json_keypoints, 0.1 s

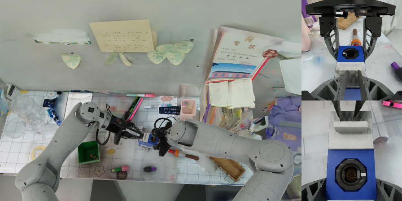R 385 -26 58, 10 45 -89, 98 -22 0, 44. L 397 34 100, -19 -84 -50, -98 22 0, 16. Camera 66 -32 1227, 41 2 -91, 4 -100 -1
{"right": {"points": [372.6, -80.7, 164.4, 353.3, -19.4, 58.1, 415.8, -33.4, 58.0]}, "left": {"points": [420.0, 135.8, 160.5, 379.6, 38.3, 100.4, 415.2, 30.5, 100.3]}}

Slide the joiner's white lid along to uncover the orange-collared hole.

{"right": {"points": [372.7, -80.6, 164.4, 360.2, -20.9, 58.1, 408.8, -31.9, 57.9]}, "left": {"points": [420.2, 132.5, 161.0, 380.3, 35.0, 100.7, 415.1, 27.3, 100.7]}}
